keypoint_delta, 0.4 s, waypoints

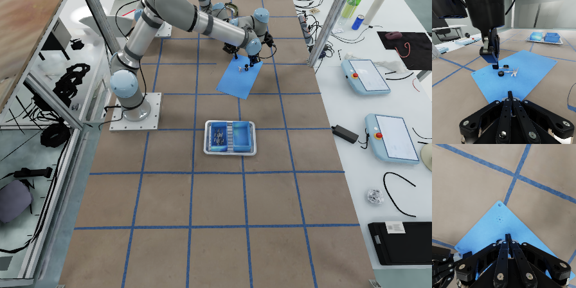R 217 966 1075, -1 100 0, 37 0 -93, 4. L 127 977 1155, 36 56 -75, -90 0 -43, 0. Camera 993, 0 88 48, 100 0 0

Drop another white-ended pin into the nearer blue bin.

R500466500504501496500501504 L499501501500502500500502500
